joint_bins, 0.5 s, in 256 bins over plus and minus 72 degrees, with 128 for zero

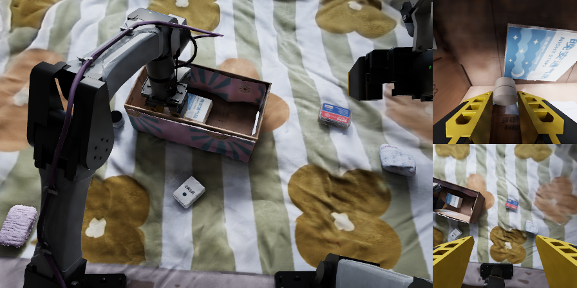R joints -12 78 98 -82 -5 -12, 281 -294 345, 48 -1 -88, 2 -100 2, 93. L joints -22 134 117 -78 4 -4, 397 81 75, -12 -3 -99, -29 -95 6, 33. Camera -6 -9 704, 45 -4 -89, -1 -100 3

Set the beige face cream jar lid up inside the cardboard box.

128 128 128 128 128 128 255 128 128 128 128 128 128 76
